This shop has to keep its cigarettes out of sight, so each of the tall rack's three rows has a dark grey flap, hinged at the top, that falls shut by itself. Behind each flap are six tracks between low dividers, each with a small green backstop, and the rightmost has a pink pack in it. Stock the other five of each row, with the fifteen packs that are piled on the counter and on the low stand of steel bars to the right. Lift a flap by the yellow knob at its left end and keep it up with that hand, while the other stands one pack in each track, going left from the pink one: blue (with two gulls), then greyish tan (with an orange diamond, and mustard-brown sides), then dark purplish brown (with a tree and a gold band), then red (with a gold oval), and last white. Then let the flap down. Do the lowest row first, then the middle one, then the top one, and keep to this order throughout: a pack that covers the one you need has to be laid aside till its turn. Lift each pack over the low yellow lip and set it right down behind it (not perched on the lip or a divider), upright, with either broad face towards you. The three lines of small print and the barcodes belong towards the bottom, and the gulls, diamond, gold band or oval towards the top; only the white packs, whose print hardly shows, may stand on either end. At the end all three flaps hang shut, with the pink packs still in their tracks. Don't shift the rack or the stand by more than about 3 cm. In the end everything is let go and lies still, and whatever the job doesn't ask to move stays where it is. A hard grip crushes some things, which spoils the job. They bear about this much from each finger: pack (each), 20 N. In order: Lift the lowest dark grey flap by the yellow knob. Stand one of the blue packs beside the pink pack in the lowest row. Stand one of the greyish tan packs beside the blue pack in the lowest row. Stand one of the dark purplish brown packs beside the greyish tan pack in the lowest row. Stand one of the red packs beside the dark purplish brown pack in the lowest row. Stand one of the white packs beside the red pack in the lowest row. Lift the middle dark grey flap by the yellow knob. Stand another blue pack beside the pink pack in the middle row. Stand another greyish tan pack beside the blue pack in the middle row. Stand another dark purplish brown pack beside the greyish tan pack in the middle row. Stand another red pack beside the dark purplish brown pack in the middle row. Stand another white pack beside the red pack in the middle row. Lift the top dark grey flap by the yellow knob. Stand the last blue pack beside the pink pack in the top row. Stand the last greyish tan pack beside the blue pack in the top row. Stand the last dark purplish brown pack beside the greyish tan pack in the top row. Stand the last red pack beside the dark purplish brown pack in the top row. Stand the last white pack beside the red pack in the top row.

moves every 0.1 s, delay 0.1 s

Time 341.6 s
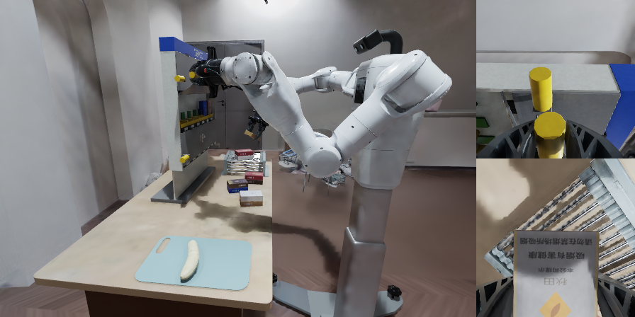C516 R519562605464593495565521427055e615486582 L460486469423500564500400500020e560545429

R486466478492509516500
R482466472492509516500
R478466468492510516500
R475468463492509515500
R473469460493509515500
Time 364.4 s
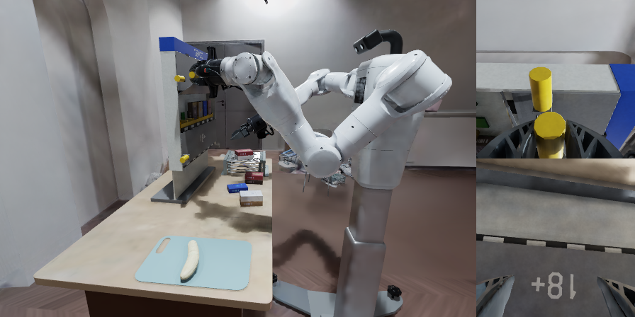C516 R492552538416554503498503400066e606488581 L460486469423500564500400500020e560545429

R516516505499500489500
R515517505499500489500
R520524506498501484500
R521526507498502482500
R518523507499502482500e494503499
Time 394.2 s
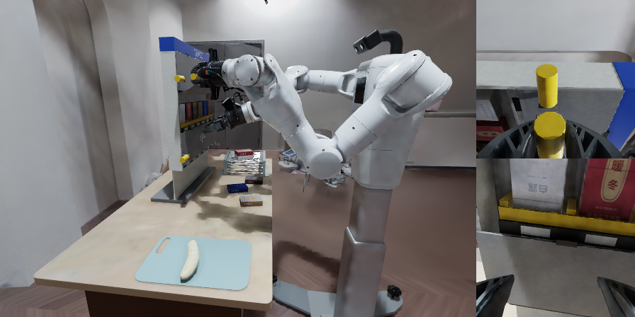C516 R467538498407536507505493600066e568486555 L461488468423500564500400500020e562547429

R522521510500497488500 L508514498
R523522512500497488500 L508516498
R522523511501497488500e513506516 L507519499
R522524513501498488500e513508515 L506522499
R524526512499498488500 L506525499
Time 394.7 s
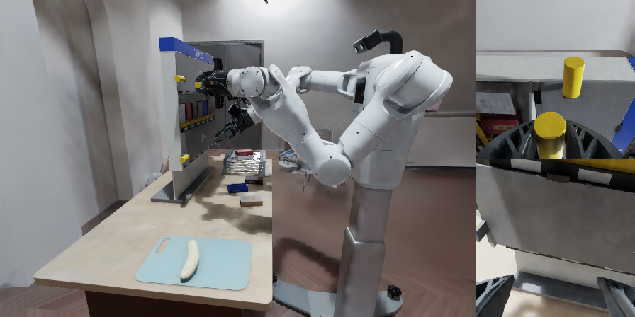C516 R478549503417555503498491600066e574487562 L465495468423500564500400500020e568552429

R515516508499498493500 L504517499
R514518508500498493500 L501518499
R519525510501498490500 L499520500
R522529513501498488500 L497528500
R514518508500498492500 L498521500
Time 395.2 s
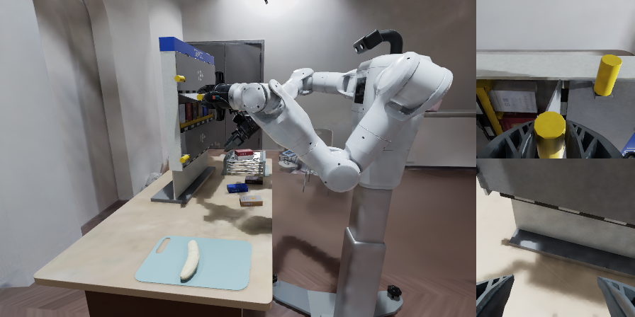C516 R487560508427569500492492599066e579489566 L465505468423499564500400500020e574556427

R513519508500499492500 L494520500
R516526510500498489500 L489522501
R519531513500498488500e507512507 L486526501
R512520510500499493500e506511505 L491515500
R511522508499499492500 L489512500
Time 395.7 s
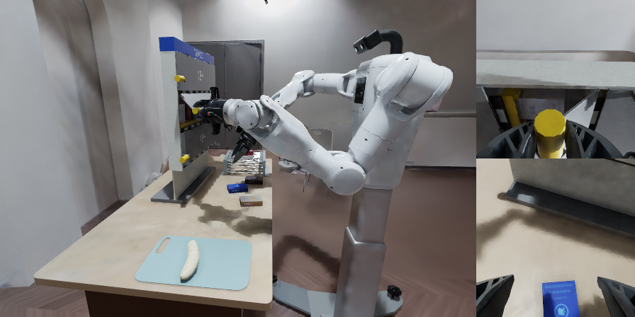C516 R496572512440580497487494599066e581491569 L461516469424500564500400499020e576557426

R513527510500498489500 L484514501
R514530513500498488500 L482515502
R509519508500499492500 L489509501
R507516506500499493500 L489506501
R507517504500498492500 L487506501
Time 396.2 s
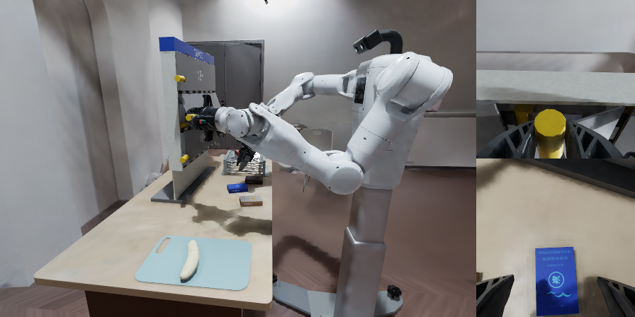C516 R501584516454589495483497599066e582494569 L455521470423500564500400499020e574557425

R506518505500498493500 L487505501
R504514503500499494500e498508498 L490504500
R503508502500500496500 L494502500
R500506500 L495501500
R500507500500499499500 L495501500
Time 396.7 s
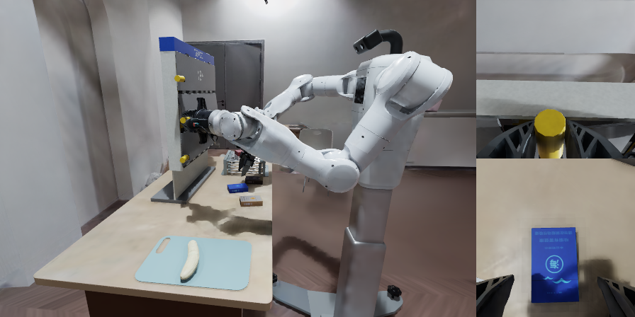C516 R504590518463593494481499598066e580496568 L450523471424500564500400499020e571555425

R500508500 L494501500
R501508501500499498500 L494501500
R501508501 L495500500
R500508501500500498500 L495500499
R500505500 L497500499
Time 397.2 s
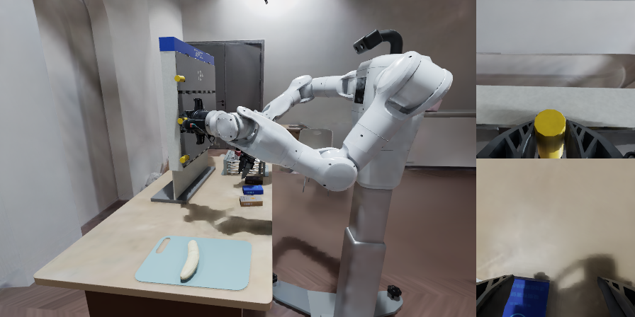C516 R504594519465593494480499598066e580497567 L448524471424500564499400499020e570554425

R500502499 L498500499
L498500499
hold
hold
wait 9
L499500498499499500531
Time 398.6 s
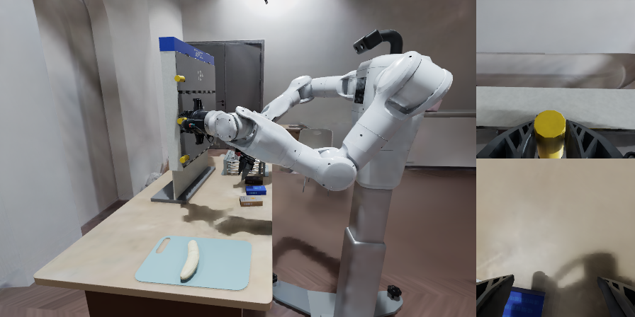C516 R504595519466594494480500598066e579498567 L447524471424500565500400499020e569554425

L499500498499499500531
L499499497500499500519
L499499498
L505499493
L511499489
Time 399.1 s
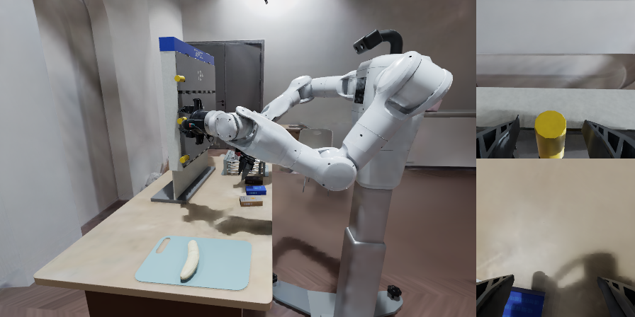C516 R504595519466594494480500598066e579498567 L448524471423500564500400500049e570554424

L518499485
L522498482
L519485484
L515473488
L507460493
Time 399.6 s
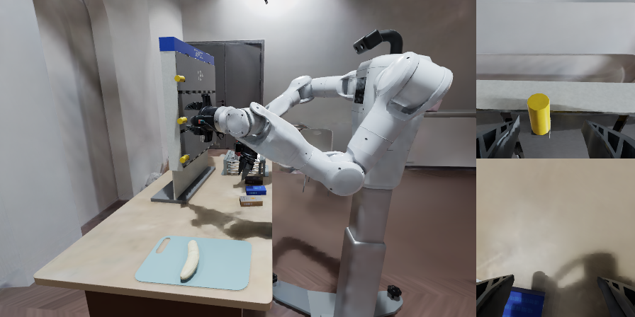C516 R504595519466594494480500598066e579498567 L456519464423501564499400500049e573556423

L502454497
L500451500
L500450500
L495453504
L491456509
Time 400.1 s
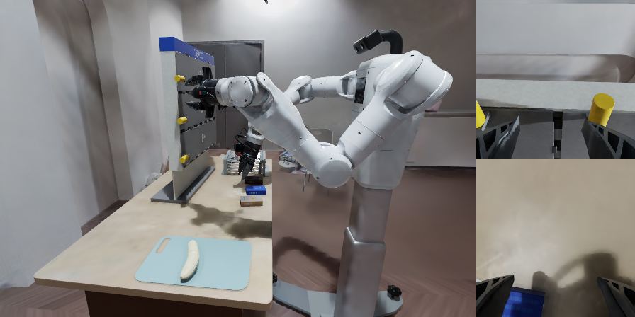C516 R504595519466594494480500598066e579498567 L457499463423501564498400500049e565550425

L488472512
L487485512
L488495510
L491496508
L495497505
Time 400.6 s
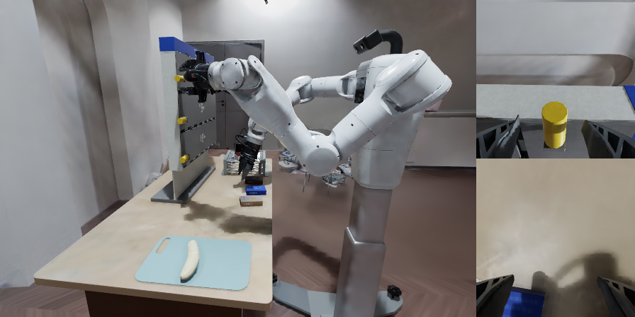C516 R504595519466594494480500598066e579498567 L451489467423500564500400500049e557543427

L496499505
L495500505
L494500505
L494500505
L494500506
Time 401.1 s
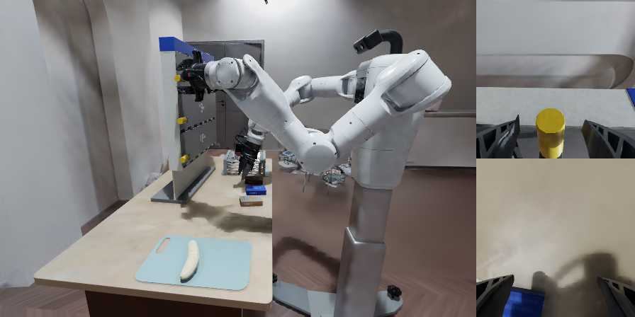C516 R504595519466594494480500598066e579498567 L448489470423500564500400500049e556542428

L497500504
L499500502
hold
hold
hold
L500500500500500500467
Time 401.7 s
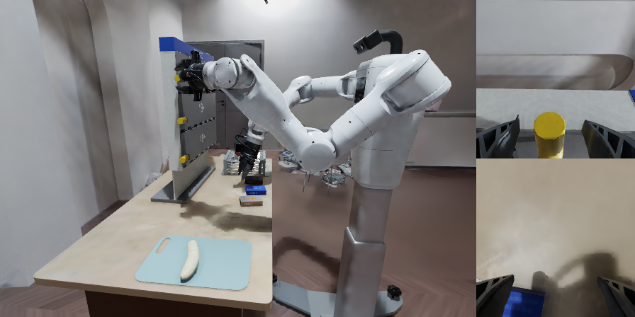C516 R504595519466594494480500598066e579498567 L447489471423500564500400500049e555541428

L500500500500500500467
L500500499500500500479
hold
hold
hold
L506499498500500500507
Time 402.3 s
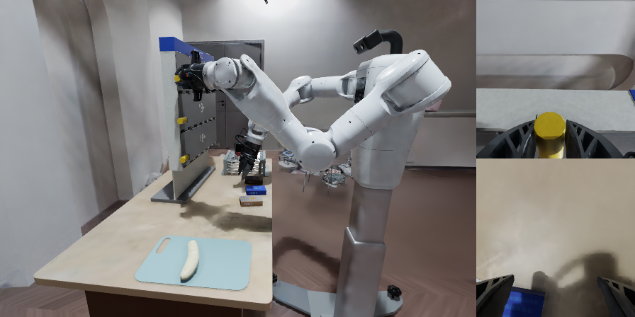C516 R504595519466594494480500598066e579498567 L447489471423500564500400500020e555541428

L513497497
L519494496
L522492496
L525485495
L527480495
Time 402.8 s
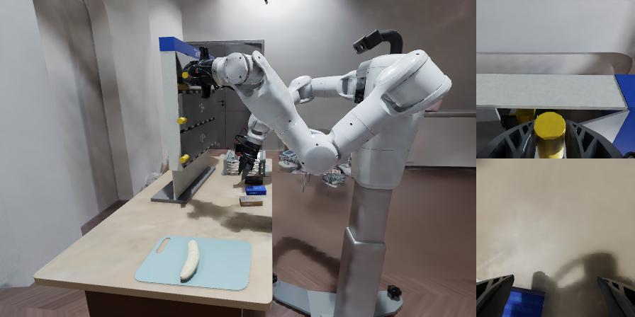C516 R504595519466594494480500598066e579498567 L454486470423500564500400500020e557543428

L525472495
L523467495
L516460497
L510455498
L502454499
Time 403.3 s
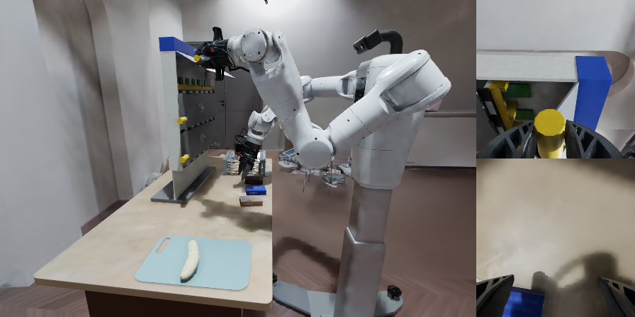C516 R504595519466594494480500598066e579498567 L465472468423502564498400501020e553538430

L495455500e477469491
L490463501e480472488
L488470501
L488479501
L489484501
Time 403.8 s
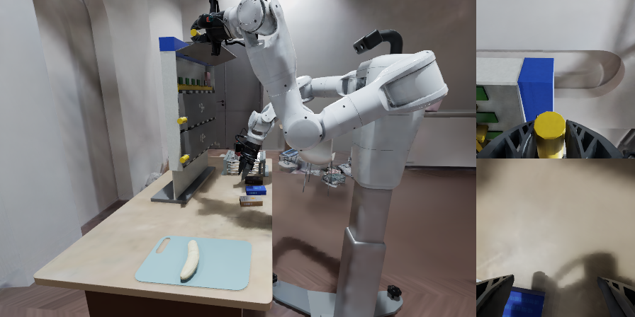C516 R504595519466594494480500598066e579498567 L462454468423500564499400500020e545525428

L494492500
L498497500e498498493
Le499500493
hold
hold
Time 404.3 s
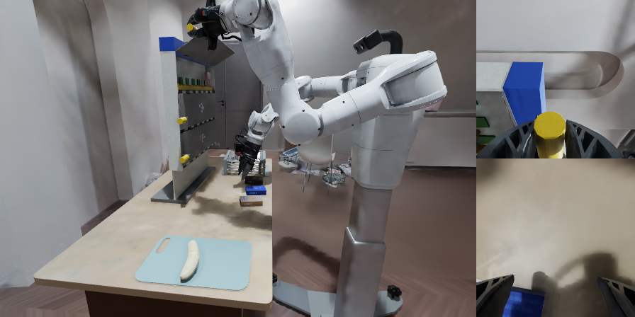C516 R504595519466594494480500598066e579498567 L460451469423500564499400500020e543522427

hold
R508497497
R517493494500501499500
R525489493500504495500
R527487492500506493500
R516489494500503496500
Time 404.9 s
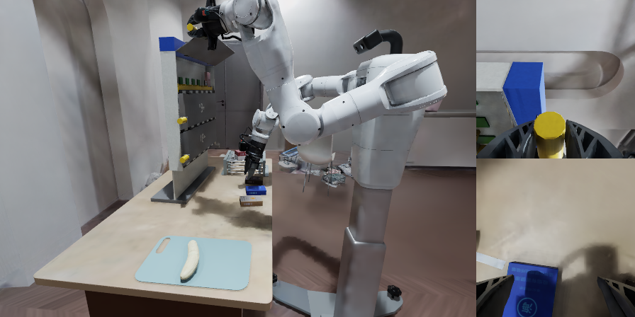C516 R511593516470595494483501599066e581497568 L460451469423500564500400500020e543522426

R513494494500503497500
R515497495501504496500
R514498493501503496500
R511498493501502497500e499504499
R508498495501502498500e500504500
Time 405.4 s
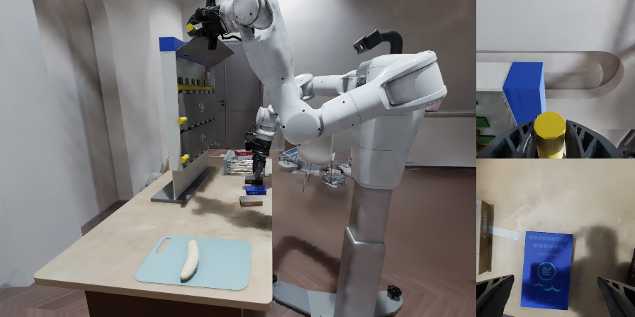C516 R520590513479598497490501600066e580495568 L460451469423500564500400500020e543522426

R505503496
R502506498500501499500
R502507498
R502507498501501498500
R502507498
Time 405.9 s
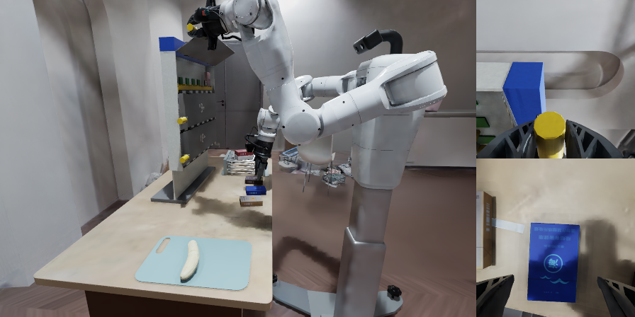C516 R522592511481598498492501600066e580497567 L460451469423500564500400500020e543522426

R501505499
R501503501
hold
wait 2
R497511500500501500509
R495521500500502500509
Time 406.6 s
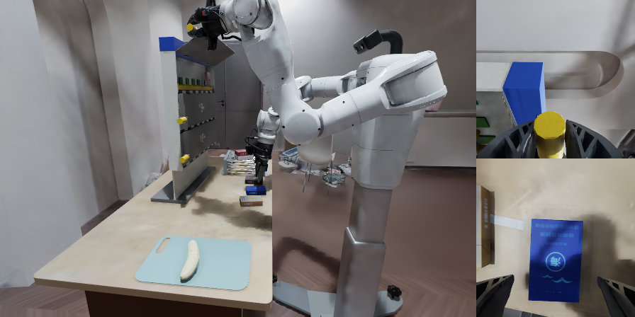C516 R522594511482598499493500600068e578498566 L460451469423500564500400500020e543522426

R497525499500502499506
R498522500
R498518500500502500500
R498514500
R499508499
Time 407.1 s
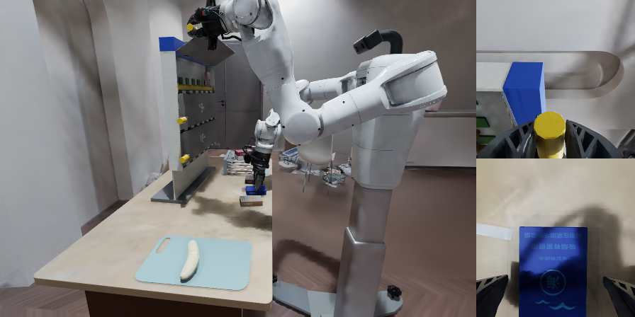C516 R520604511482598499496500600075e576503563 L460451469423500564500400500020e543522426

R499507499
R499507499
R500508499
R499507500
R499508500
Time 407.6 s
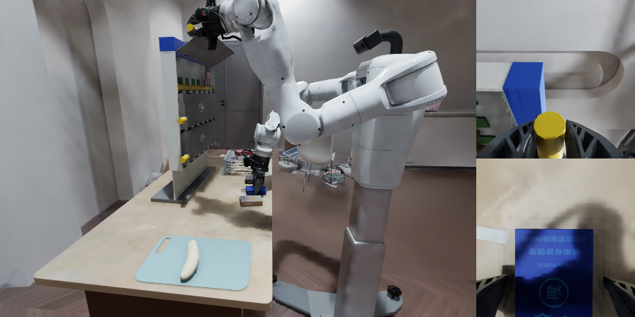C516 R520608511482598499496500600075e575505562 L460451469423500564500400500020e543522426

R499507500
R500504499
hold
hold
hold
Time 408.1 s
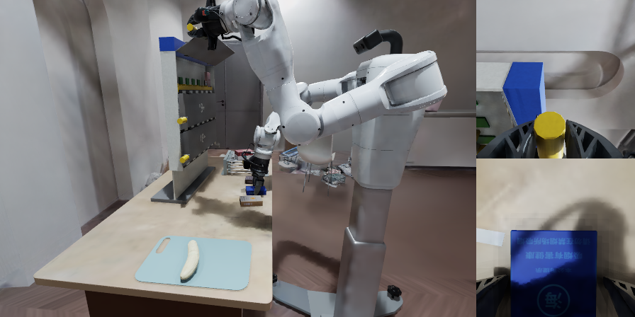C516 R519610511482598499496500600075e575506561 L460451469423500564500400500020e543522426

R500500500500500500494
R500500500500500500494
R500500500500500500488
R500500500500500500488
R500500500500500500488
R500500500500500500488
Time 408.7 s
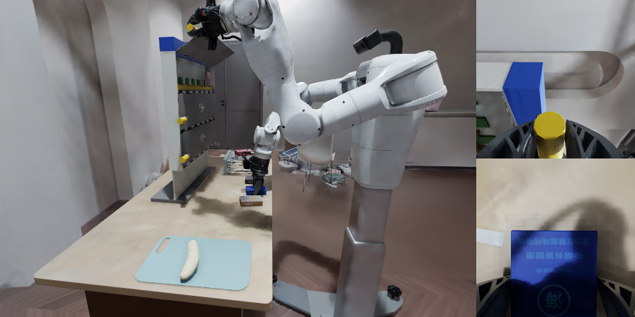C516 R519610511482598499496500600061e575506561 L460451469423500564500400500020e543522426

R500500500500500500488
R500500500500500500488
R499490501500500500494
R499479502500499500494
R495473505502494503494
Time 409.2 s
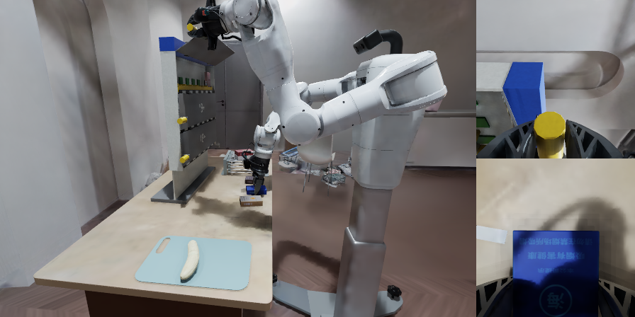C516 R520610510483599499496500600055e575506561 L460451469423500564500400500020e543522426

R493474508503489507504
R493475510504486508500
R495476511505484508500
R494475511505483509500
R494475512505483509500e518492515
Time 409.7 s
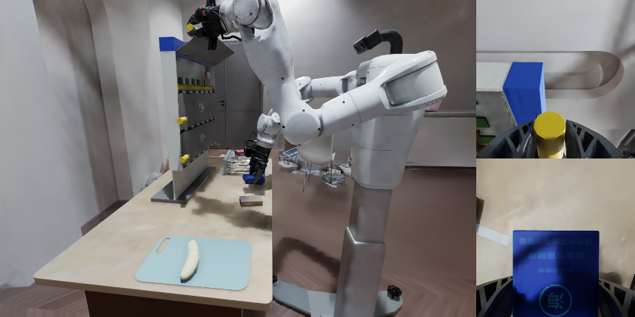C516 R516596514471596501473491596055e580498567 L460451469423500564500400500020e543522426

R493473514506484508500e518491514
R493471514506484508500
R491468515507484508500
R491467517508484507500
R489463518509484507500
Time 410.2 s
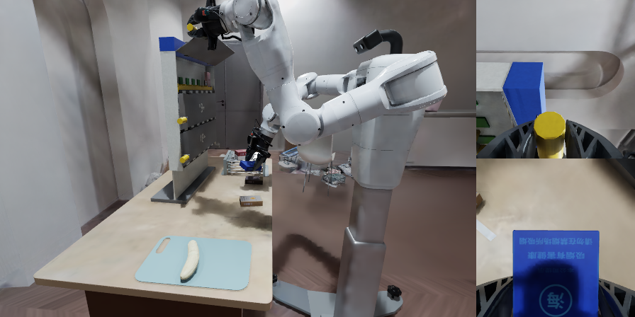C516 R513582521457590500447475581055e588492573 L460451469423500564500400500020e543522426

R489461520509485507500
R488459521509485508500e519472506
R487458522510485507500e519470504
R486455523511485507500
R485454523511486507500
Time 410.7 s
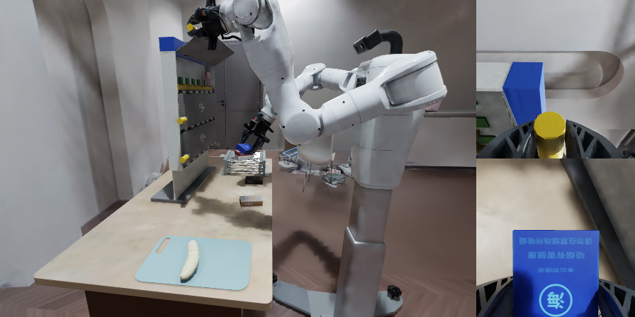C516 R508566529448585501431458559055e596482576 L460451469423500564500400500020e543522426

R485454522512486507500
R484454522513486507500
R484454523513487507500
R484454523513488506500
R485454522514489506500
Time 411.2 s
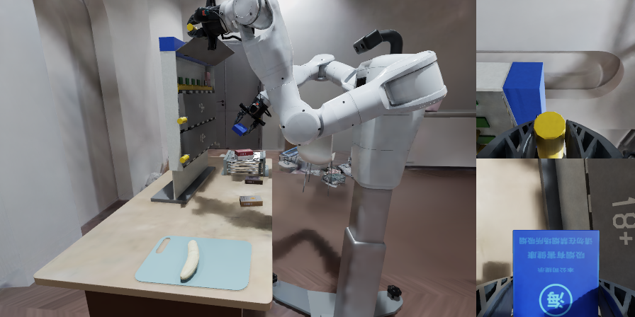C516 R500543541438578504424439523055e605470576 L460451469423500564500400500020e543522426

R484454520515488506500
R484457518515488506500
R484458518515489506500
R486461516515490506500
R486462515516490506500
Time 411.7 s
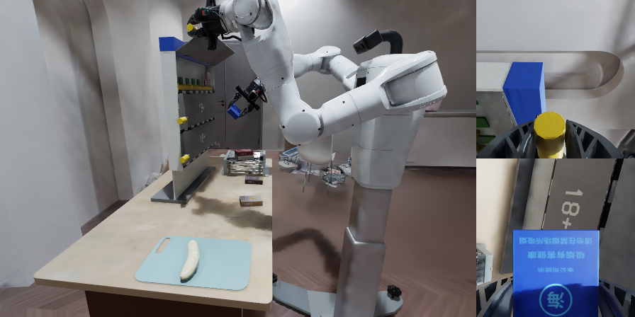C516 R493524549431571508428431492055e609463574 L460451469423500564500400500020e543522426

R486465513517490505500
R486466512517491505500e502495497
R487469511516491505500e501497499
R487471509516491505500
R488472510517492505500
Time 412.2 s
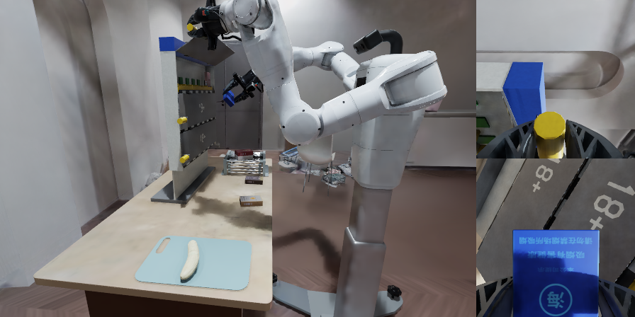C516 R485506557422560516440434455055e611458572 L460451469423500564500400500020e543522426

R488473507517491506500
R489476507517492506500
R489478507517492505500
R490479505517492505500
R490480505517493505500
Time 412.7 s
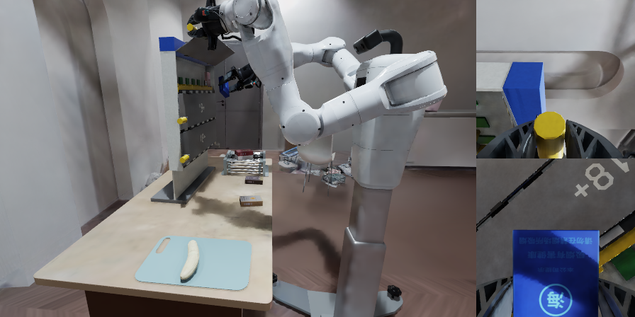C516 R480494561414547520455448427055e611454570 L460451469423500564500400500020e543522426

R491483504518493505500
R492484504518493506500e500501501
R493487503517492505500e501503503
R493490501516492505500
R493491503517493505500
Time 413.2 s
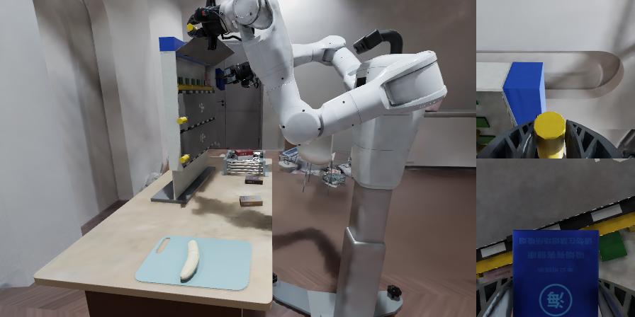C516 R475486563407531521470473409055e611453569 L460451469423500564500400500020e543522426

R493490502517493505500
R493490502515494505500
R493491503514494504500
R492495502508496502500
R493498502
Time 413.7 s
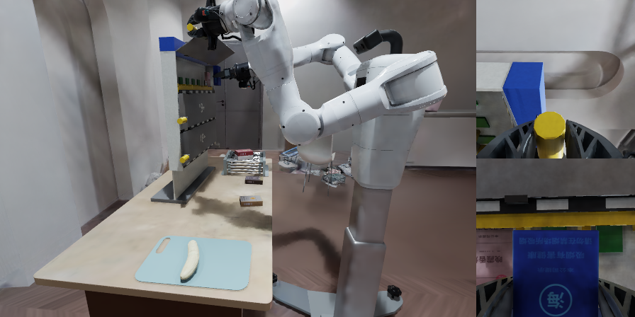C516 R471481564403519517482497402055e610452568 L460451469423500564500400500020e543522426

R493498500501499501500
R492497500
R492498500501499501500
R494498499
R497498499
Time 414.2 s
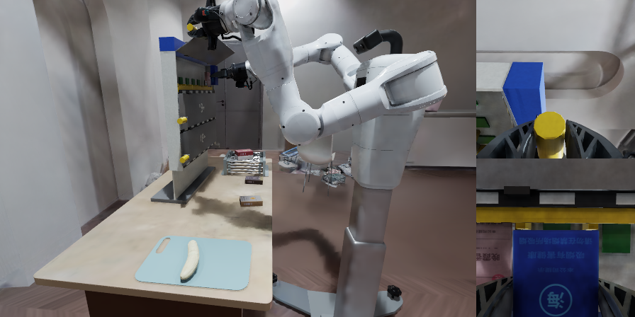C516 R468481565403518517483500401055e607451567 L460451469423500564500400500020e543522426

R499498499
R500499498
R500499498
R500499498
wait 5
R493500501
R486500502
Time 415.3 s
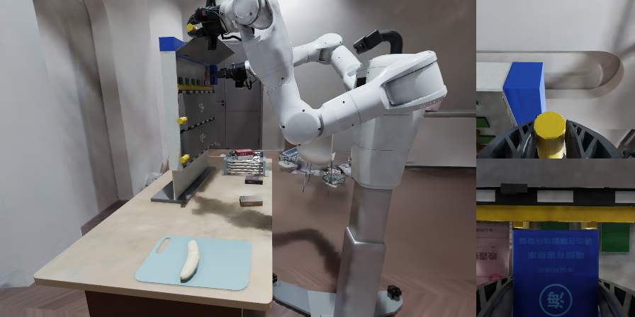C516 R467481565403517516484499401055e606451566 L460451469423500564500400500020e543522426

R480501504
R477502504
R478502504
R481503504
R485502503
